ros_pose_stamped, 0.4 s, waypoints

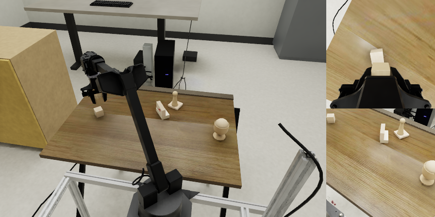R 330 284 83, 0 1 -100, 56 -83 0, 27. Camera -283 -53 562, 77 13 -62, 17 -99 0
pose: {position: {x: 0.3303, y: 0.2843, z: 0.0827}, orientation: {x: -0.956, y: -0.294, z: -0.002, w: 0.003}}
gripper: {position: 0.0273}

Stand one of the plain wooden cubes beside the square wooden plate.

pose: {position: {x: 0.3397, y: 0.1464, z: 0.0817}, orientation: {x: -0.999, y: -0.055, z: -0.004, w: 0.002}}
gripper: {position: 0.0172}
